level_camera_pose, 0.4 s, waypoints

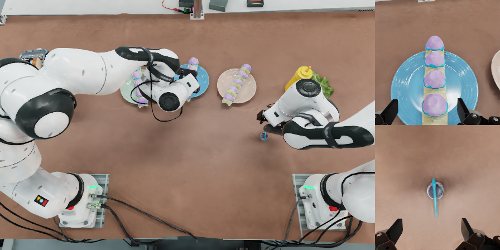R 354 959 321, 1 100 0, -97 1 24, 89. L -31 952 528, 12 77 63, 98 1 -20, 88. Camera 1046, -2 95 32, 100 2 0
R589740330501600500403501524089 L492738382512577563598501480088

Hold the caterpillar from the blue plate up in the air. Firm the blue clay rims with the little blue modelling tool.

R588742330500600500402500519089 L496739384513575565598501480088
